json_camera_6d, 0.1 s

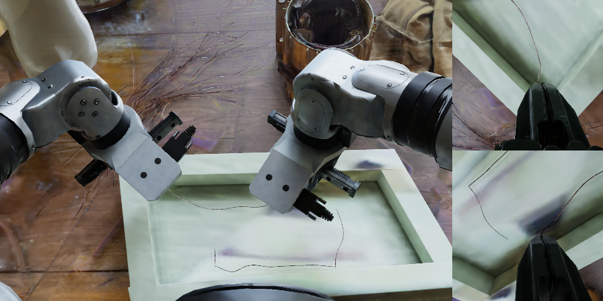R 89 43 665, -1 58 82, -80 -50 33, 0. L -79 35 675, 36 53 77, -72 68 -14, 0. Camera 712, -6 -47 -88
{"right": {"position": [0.089, 0.043, 0.665], "rotation": [-0.598, 0.650, -0.469, -0.801, -0.495, 0.335], "gripper": 0.000}, "left": {"position": [-0.079, 0.035, 0.675], "rotation": [0.595, 0.502, -0.628, -0.719, 0.681, -0.139], "gripper": 0.000}}

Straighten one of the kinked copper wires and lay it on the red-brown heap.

{"right": {"position": [0.091, 0.038, 0.667], "rotation": [-0.688, 0.595, -0.416, -0.726, -0.585, 0.363], "gripper": 0.000}, "left": {"position": [-0.084, 0.034, 0.678], "rotation": [0.666, 0.442, -0.601, -0.645, 0.746, -0.167], "gripper": 0.000}}
